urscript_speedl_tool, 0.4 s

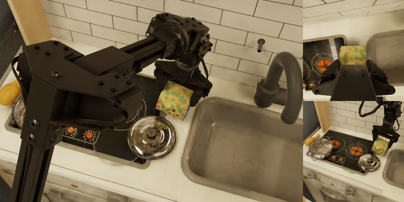R 49 586 379, -5 100 5, 90 7 -42, 54. Camera 653, 0 85 52, 100 0 0

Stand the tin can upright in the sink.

speedl(in_tool([-0.059, 0.143, -0.070, -0.85, 0.07, -0.11]), a=5)
rq_move(192)
